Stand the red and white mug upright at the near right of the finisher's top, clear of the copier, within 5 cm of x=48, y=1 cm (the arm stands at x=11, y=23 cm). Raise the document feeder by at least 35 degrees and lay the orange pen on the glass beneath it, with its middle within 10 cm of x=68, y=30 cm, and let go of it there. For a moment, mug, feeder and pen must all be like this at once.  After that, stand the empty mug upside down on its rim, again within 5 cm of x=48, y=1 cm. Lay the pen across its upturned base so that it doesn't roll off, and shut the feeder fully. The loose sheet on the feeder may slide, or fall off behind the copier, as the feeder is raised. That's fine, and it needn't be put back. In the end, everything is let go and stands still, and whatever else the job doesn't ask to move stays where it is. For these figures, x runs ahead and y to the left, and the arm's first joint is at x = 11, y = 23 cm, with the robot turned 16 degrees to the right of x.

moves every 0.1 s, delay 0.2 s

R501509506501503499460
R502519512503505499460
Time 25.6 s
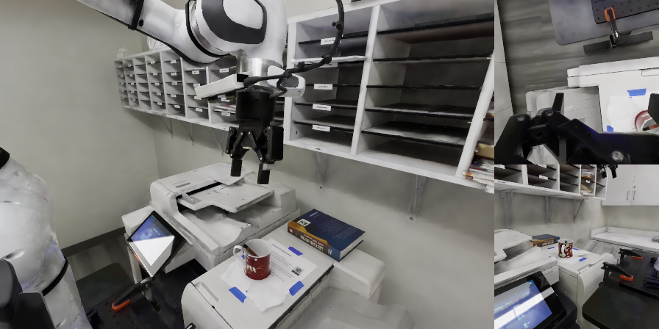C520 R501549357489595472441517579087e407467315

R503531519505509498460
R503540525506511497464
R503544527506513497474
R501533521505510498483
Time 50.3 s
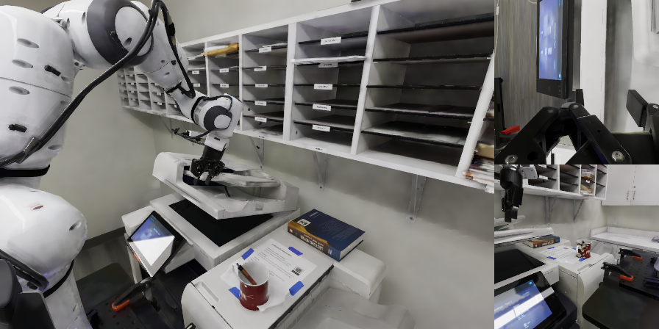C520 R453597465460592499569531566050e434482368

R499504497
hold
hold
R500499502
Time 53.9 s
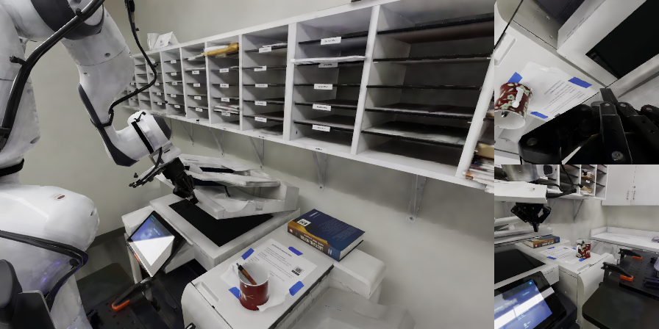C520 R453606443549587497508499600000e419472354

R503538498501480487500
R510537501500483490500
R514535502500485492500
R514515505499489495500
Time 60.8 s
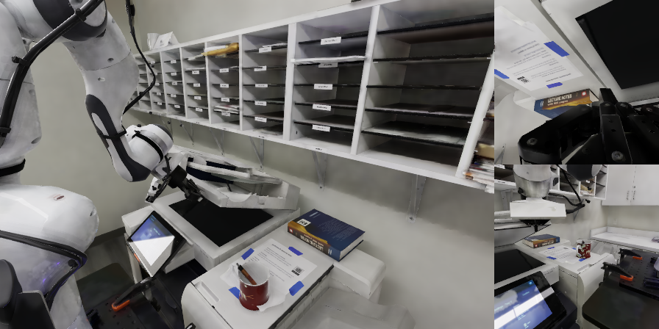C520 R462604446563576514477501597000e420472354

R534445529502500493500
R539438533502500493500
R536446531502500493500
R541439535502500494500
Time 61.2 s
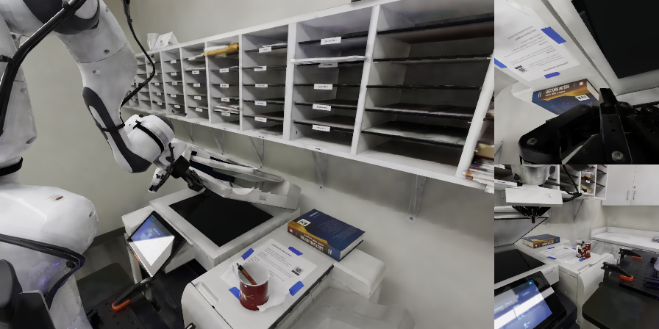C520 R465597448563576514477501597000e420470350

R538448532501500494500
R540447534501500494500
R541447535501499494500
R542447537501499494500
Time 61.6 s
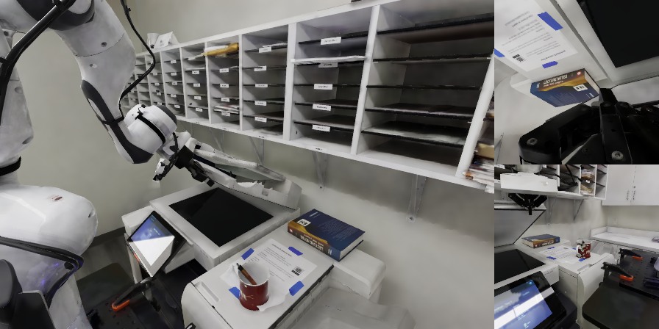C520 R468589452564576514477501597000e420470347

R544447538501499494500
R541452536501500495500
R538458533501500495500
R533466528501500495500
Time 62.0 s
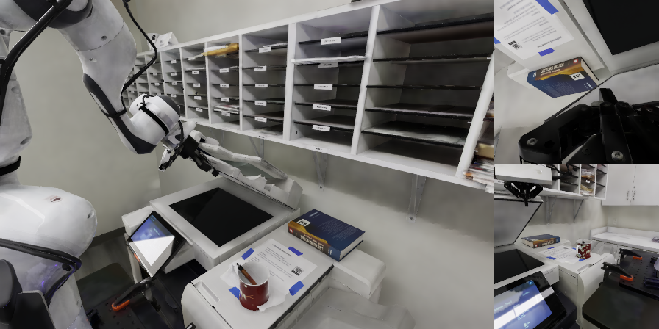C520 R473580456564575514477501597000e420469346

R529473524501499495500
R523483519501499496500
R518489515500499496500
R514496511500499496500
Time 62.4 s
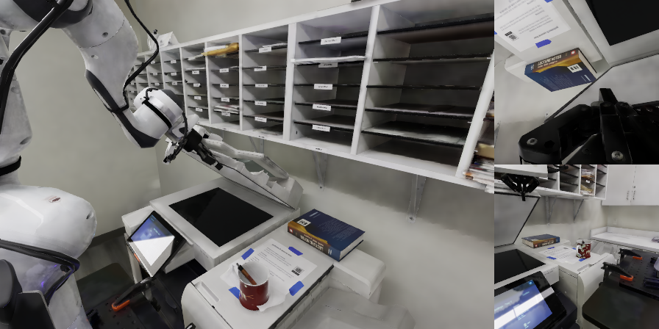C520 R475577458565575515477501597000e420469346

R510501508500499496500
R508506505500499496500
R505509503501500497500
R502511502
R501511501
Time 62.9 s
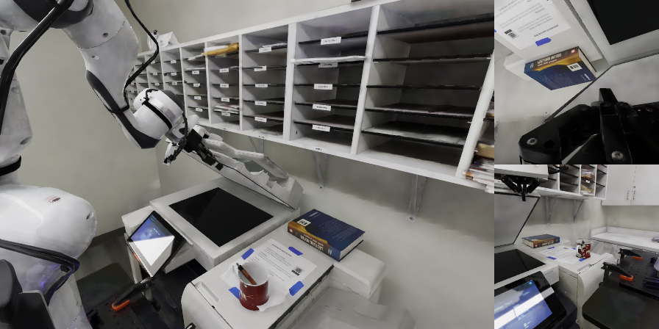C520 R476577458566574515477501597000e420469346

R499512501
R498512501
R497513501
R496514501
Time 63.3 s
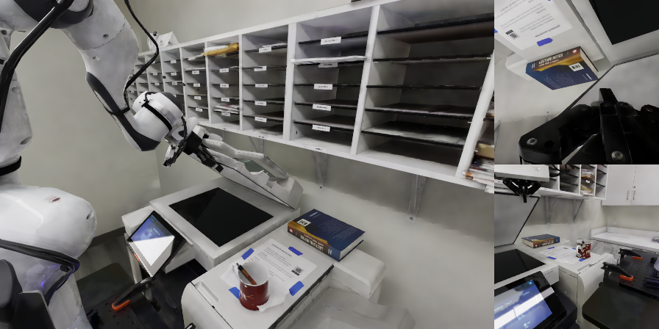C520 R476579456567573515478501597000e420469346

R495513503
R496510504
R496508506
R497507507
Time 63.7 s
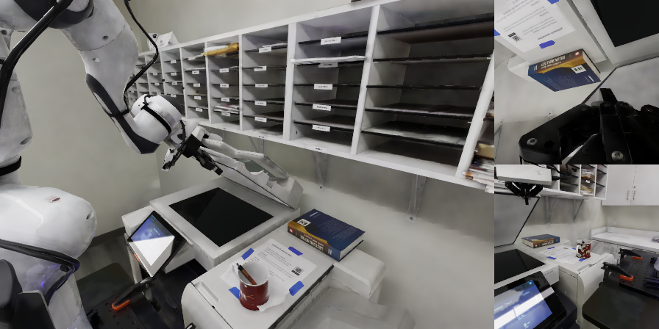C520 R475581455567573514478501598000e420469346

R498506507
R498506507
R498506507
R498506506
R500504505
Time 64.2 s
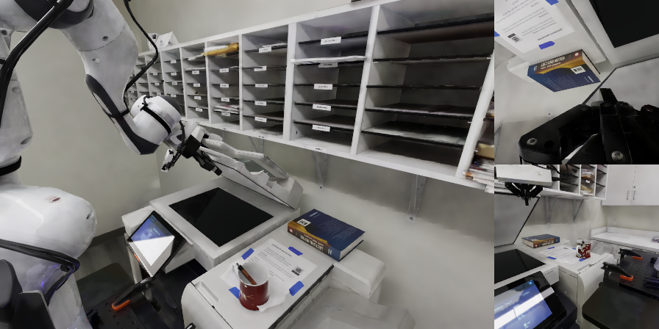C520 R474582455567573515477501597000e420470347

R502502504
R503499504
R503498503
R502498502
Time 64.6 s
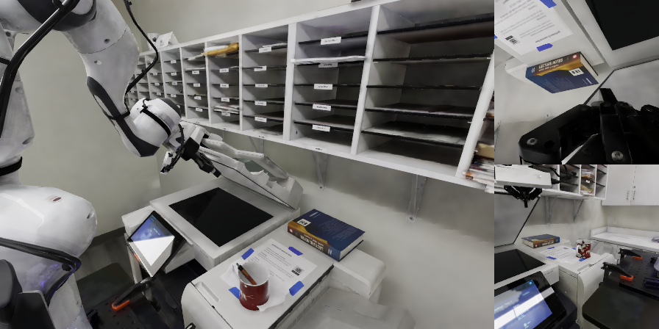C520 R474583456567573515477501597000e420470348

hold
hold
hold
hold
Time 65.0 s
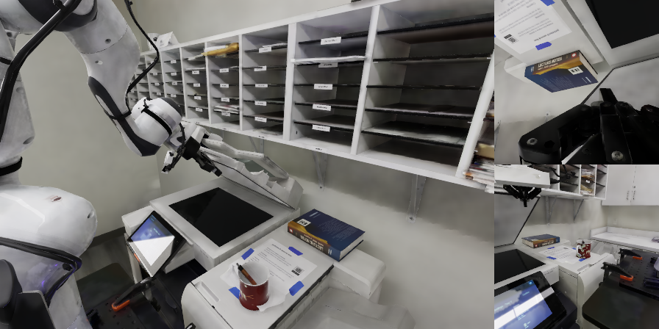C520 R474583457567572516477500597000e421470348

R497504486499501502500
R494507472499503505500
R497511458498505510500
R500513448498508514500
R504510443498508516500
R507509442498508517500
R507509441499508517500
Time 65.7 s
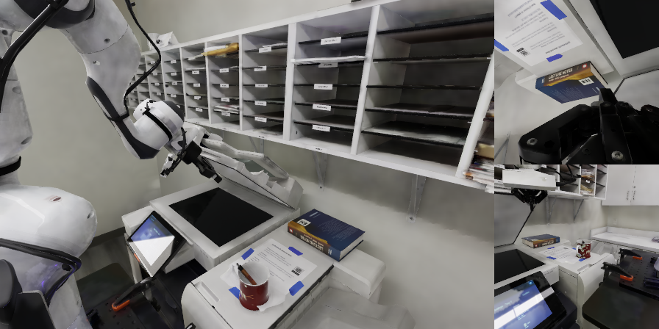C520 R476588447561579510484500599000e421469345

R506509442499508517500
R506511443499507518500
R506512444499507518500
R506512448500507517500
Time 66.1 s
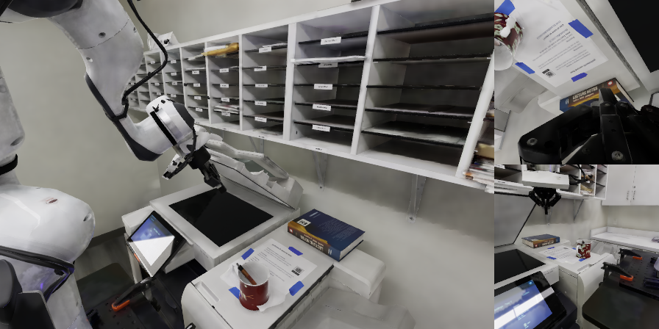C520 R480591435551586504492500600000e422468339

R507514451501507518530
R508516453502507519530
R507514460502506517528
R510516461503507518519
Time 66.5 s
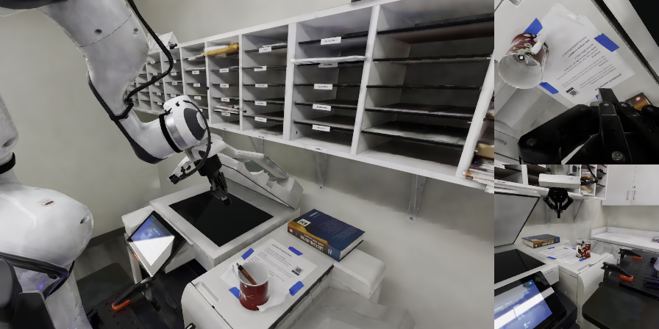C520 R485596421536593499501500600006e424467333

R511518463504507519510
R509517468504506517500
R512520468504506516500
R513523468504507517500
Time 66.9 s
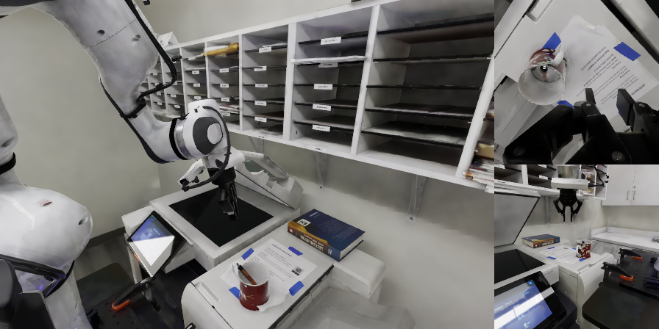C520 R491601410519598499510499600030e426467332

R511521472503506516500
R515522472503507516500
R518522472503507517500
R515520475503506516500
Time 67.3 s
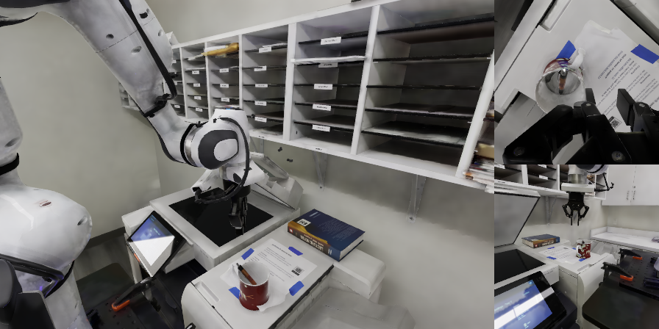C520 R496607401504600502518498598030e429468334

R514518476502505516500
R511516480502505515500
R508514484502504515500
R506511488502503513500
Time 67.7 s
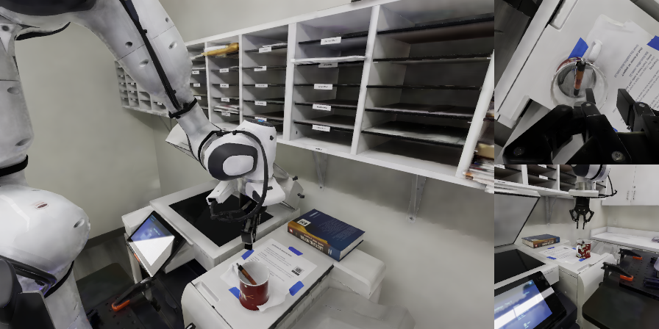C520 R503613391490599505527498596030e434470341

R504509491502503512500
R500506496502502509500
R498504498503501509500
R497503499503501508500
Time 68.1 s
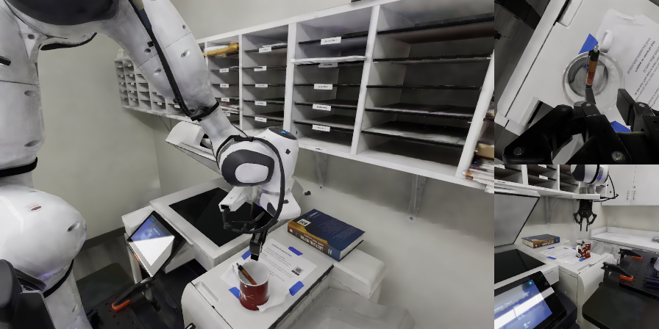C520 R506616387482598506530500595030e437472346

R497503498503501508500
R498503497503502508500
R497503497504502509500
R497502498504502508500
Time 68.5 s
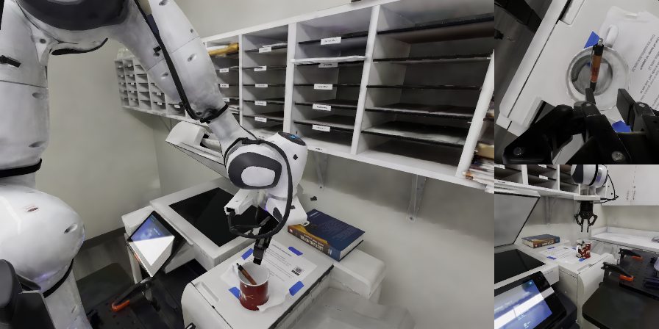C520 R508618385479598506531501595030e440474348

R495501501504501507500
R494500504503500506500
R492499506503500505500
R492498506503500505500
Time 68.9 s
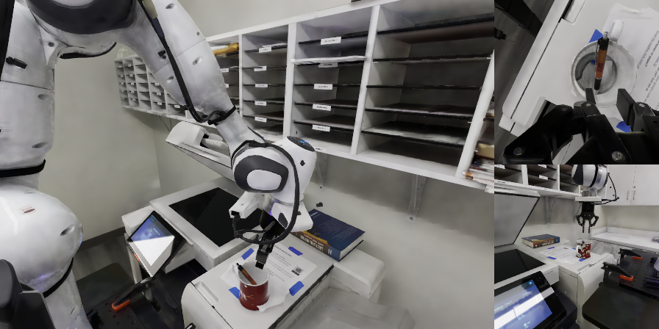C520 R509619383476597507533502594030e441475350

R491498506503500505500
R491498506504500505500
R493498505503500504500
R496499503502500502500
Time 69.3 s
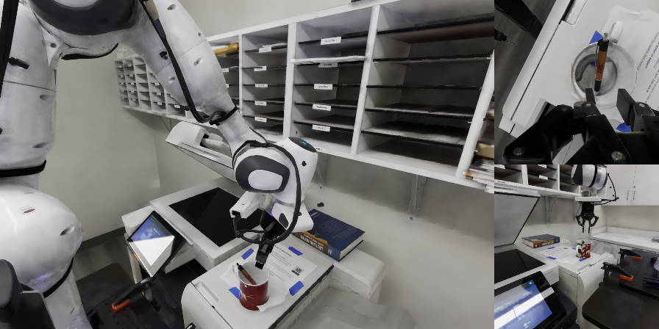C520 R508619384474596508533501594030e442475350

R497499502
R498500502
hold
hold
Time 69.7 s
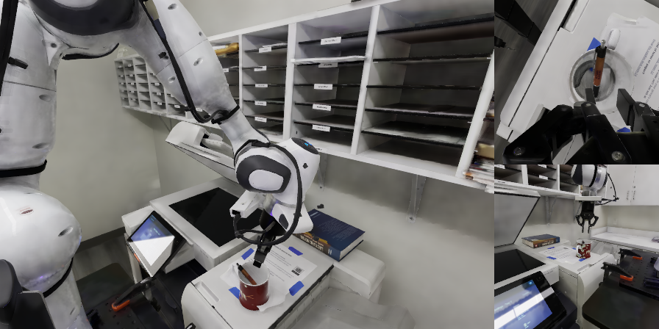C520 R507619384472596509533501594030e442475350

hold
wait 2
R498507501
R496515502500499500500
R493528503
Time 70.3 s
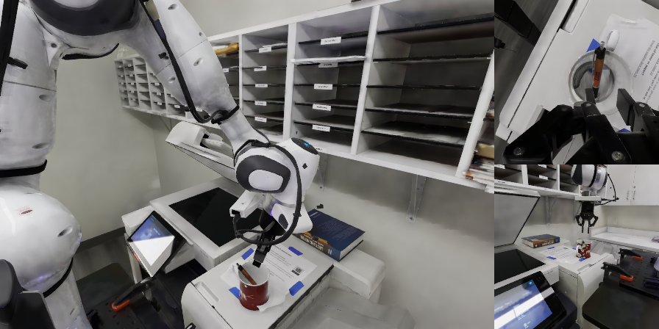C520 R507619385472595510533500594030e442476351

R491538502
R491545501
R492547500498499498500
R493543499498499497500
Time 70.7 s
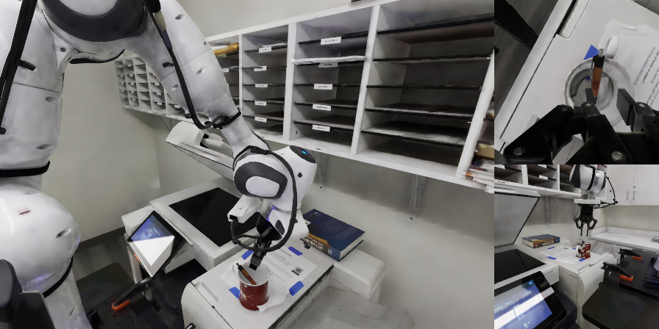C520 R504624387470595511533500595030e444478353

R495538498499499497500
R498528497499499497500
R501519497499499497500
R503511497499500497500
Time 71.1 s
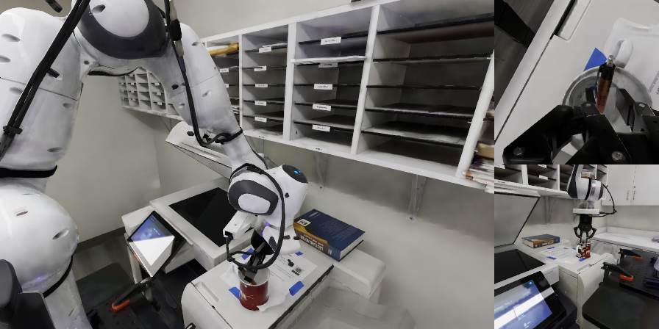C520 R500637388469595510532500595030e448483360

R505505498499500497500
R506503498500500497500
R506503498500500497500
R506503498500500497470
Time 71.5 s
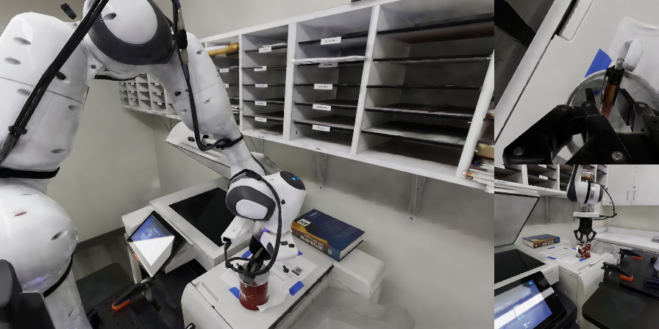C520 R500639388469595509531501595030e449484362

R505503498499500497470
R503503499499500497472
R501502499499500498482
R501502499499500499486
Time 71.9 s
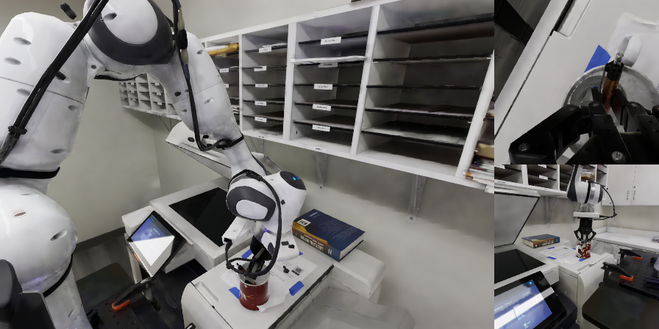C520 R501639387470595510532500595016e449484362

R501502498499500499486
R501502498499500499486
R500502498
R500502498
R500502498
R500502498
R497496499
R494491500
R487475503
R481460505
R475440506
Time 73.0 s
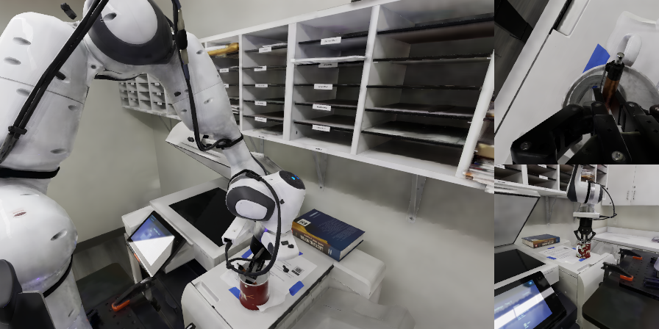C520 R501639388472595510531500595014e447483360

R471426505
R470428502
R469436499501502503490
R474456494501502504490
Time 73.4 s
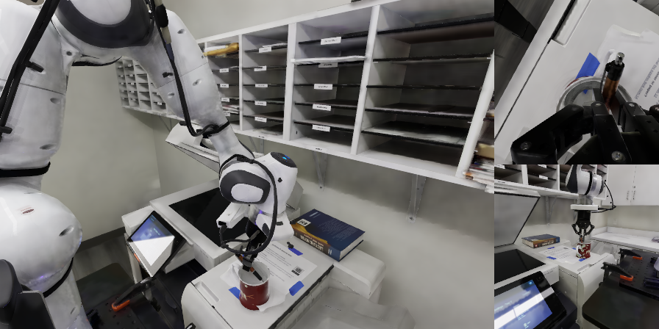C520 R498624392475596508530500595014e441476353

R478474491500502504490
R483486490498501504490
R486493490497501504490
R488494492497501504490
